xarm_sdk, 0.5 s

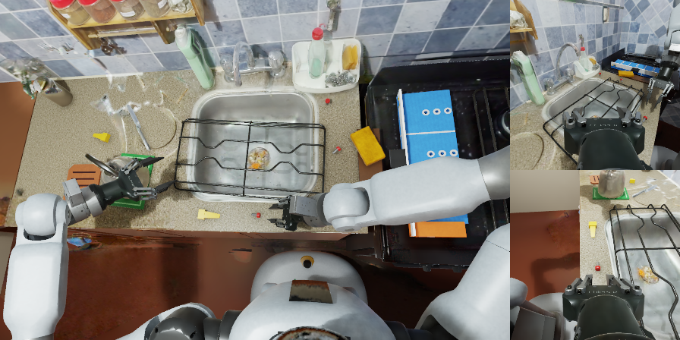R 265 109 456, 6 64 -76, 100 -9 0, 29. L 363 371 604, 51 -72 -47, -82 -57 0, 76. Camera 148 7 1363, 26 16 -95, 3 -99 -16
right.set_servo_cartesian([264.8, 109.1, 455.9, -179.7, -40.2, 84.5])
right.set_gripper_position(246)
left.set_servo_cartesian([362.5, 370.6, 604.5, -179.6, -62.1, -55.3])
left.set_gripper_position(636)

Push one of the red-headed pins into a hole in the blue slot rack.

right.set_servo_cartesian([265.5, 123.2, 445.9, -179.9, -40.2, 83.2])
right.set_gripper_position(242)
left.set_servo_cartesian([362.7, 370.5, 604.4, -179.7, -62.1, -55.3])
left.set_gripper_position(642)
